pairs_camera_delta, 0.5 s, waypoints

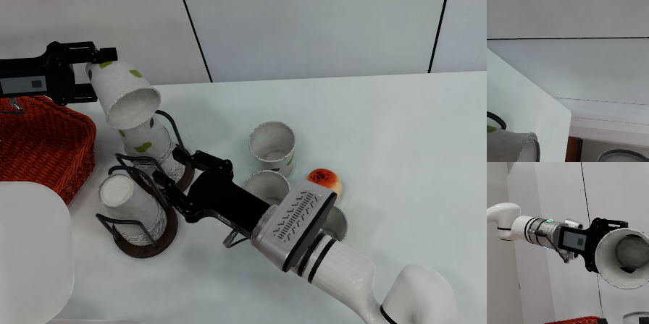R -89 9 697, -82 -47 32, 57 -71 41, 32. L -174 -114 699, 95 -12 30, 18 -58 -79, 50. Camera 806, -15 -48 -87

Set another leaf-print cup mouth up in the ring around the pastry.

R: position x=+8 y=-51 z=-26 rotation rx=+2.5 ry=-6.2 rz=+4.3 grip=+1 | L: position x=+0 y=+0 z=-1 rotation rx=-21.7 ry=+2.7 rz=-6.9 grip=-43
